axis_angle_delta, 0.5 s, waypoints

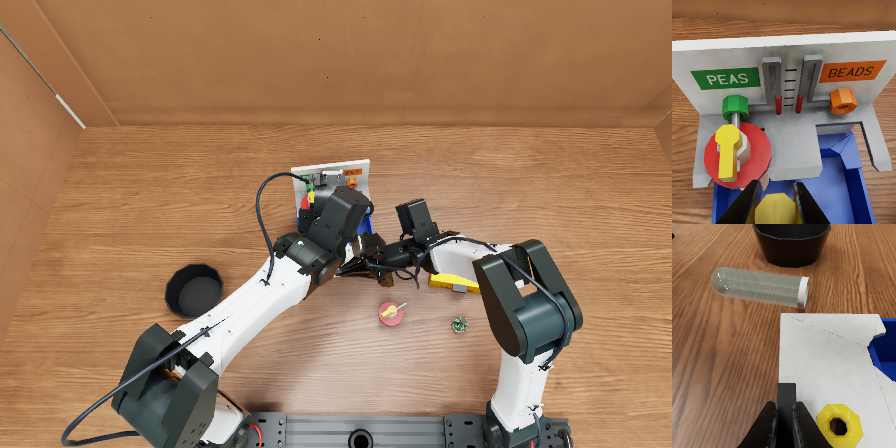R 310 35 79, -12 91 -40, 99 14 0, 9. L 391 72 205, 79 2 -61, 3 -100 0, 17. Camera -18 47 923, 46 1 -89, 1 -100 -1

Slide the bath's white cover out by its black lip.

right position: -0.6 -0.2 0.0; rotation: -1.00 0.03 -0.04 0.6; gripper: 0.5
left position: 0.0 0.0 0.0; gripper: 0.3
